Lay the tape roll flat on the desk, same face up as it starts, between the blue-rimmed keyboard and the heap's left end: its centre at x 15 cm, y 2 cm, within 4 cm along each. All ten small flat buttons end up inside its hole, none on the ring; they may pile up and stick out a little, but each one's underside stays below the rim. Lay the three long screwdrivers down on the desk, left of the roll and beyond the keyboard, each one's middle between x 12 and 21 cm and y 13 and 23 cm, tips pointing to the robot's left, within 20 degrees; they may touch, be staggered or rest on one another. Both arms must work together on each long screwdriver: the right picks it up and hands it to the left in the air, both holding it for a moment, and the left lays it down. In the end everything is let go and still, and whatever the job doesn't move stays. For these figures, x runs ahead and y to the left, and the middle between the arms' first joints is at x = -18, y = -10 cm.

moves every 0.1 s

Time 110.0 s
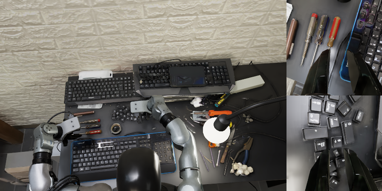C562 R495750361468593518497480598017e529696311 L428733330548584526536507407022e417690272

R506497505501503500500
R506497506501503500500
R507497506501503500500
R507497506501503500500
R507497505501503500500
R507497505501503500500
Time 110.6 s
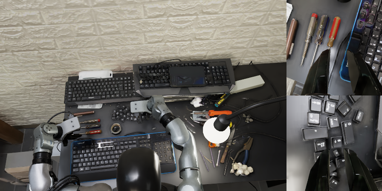C562 R495750361468593518497480598017e529696311 L428733330548584526536507407022e417690272

R507497505501503500500
R507496506501504500500
R507496506501504500500
R507496506501504500500
R506496506501503500500
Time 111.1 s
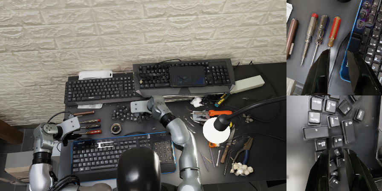C562 R495750361469593518498480598017e529696311 L428733330548584526536507407022e417690272

R505496506501503500500
R505496506
R506496506
R506496506
R505496506
R506496506
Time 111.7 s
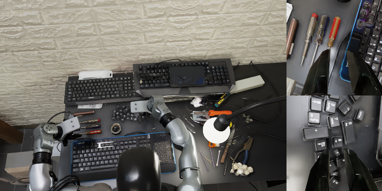C562 R495750361468593518498480598017e528696311 L428733330548584526536507407022e417690272

R506496506
R506496506
R506496506
R506496506
R506496505
R506496505
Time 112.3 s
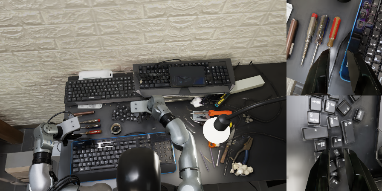C562 R495750361468593518498480598017e528696311 L428733330548584526536507407022e417690272

R506496505
R506496506502503500500
R506496506502503500500
R506496507501503500500
R506496506501503500500
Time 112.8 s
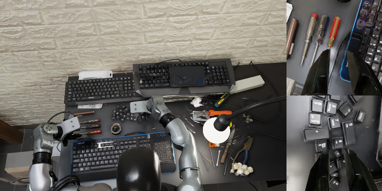C562 R495750361468593518497480598017e528696311 L428733330548584526536507407022e417690272

R507496507501503500500
R507495506502503500500
R506496506501503500500
R506496506501503500500
R506496506
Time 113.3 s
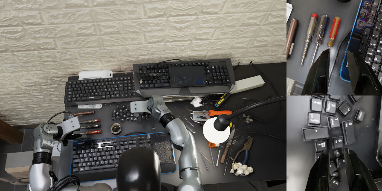C562 R495750361468593518498480598017e528696311 L428733330548584526536507407022e417690272

R507495506502503500500
R506496506502503500500
R506496506501503500500
R505496506
R506496506
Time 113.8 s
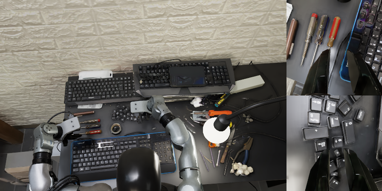C562 R495750361469593518498480598017e528696311 L428733330548584526536507407022e417690272

R506496506502503500500
R505496506
R506496506502503500500
R506496506501503500500
R506496505
R506496505
R506496506
R506496506
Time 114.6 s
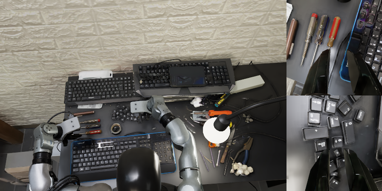C562 R495750361469593518498480598017e528696311 L428733330548584526536507407022e417690272

R506496506
R506496506
R506496506
R506496506
R505496505
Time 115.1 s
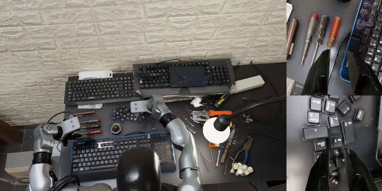C562 R495750361469593518498480598017e528696311 L428733330548584526536507407022e417690272

R506496505
R505496505
R506496506
R506496506501503500500
R506496506501503500500
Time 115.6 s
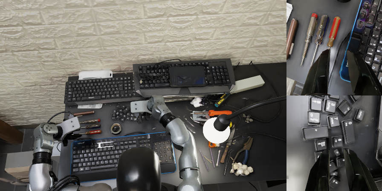C562 R495750361469593518498480598017e528696311 L428733330548584526536507407022e417690272

R506496506501503500500
R505496506502503500500
R505496506
R505496506
R506496506501503500500
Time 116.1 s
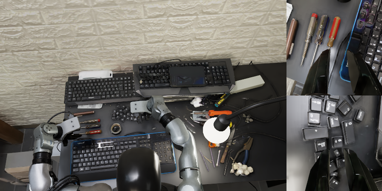C562 R495750361469593518498480598017e528696311 L428733330548584526536507407022e417690272

R507496506
R506496506
R506496506
R506496506501503500500
R506495505
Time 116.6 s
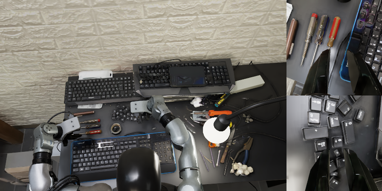C562 R495750361469593518498480598017e528696311 L428733330548584526536507407022e417690272

R506496506
R506496506
R505496506
R506495506502503500500
R506495506502503500500
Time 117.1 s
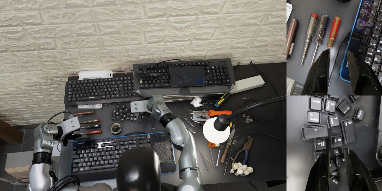C562 R496750361469593518498480598017e528696311 L428733330548584526536507407022e417690272

R505496505502503500500
R505496506
R506496506
R507496506501503501500
R506496506
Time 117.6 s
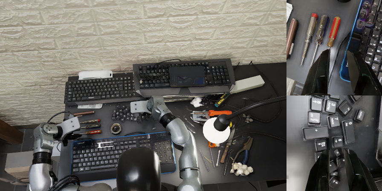C562 R495750361469593518497480598017e529696311 L428733330548584526536507407022e417690272

R506496506
R505496506
R505496506
R506496506501503500500
R505496505
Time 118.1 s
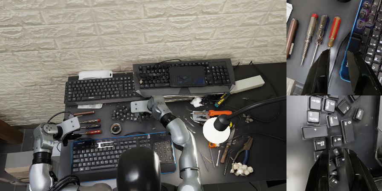C562 R496750361469593519498480598017e529696311 L428733330548584526536507407022e417690272

R505496505
R505496505
R505496505
R505496505
R505496505
R505496505
R505496505
R504496505
R504496505
R504496505
R504496505
R503496505
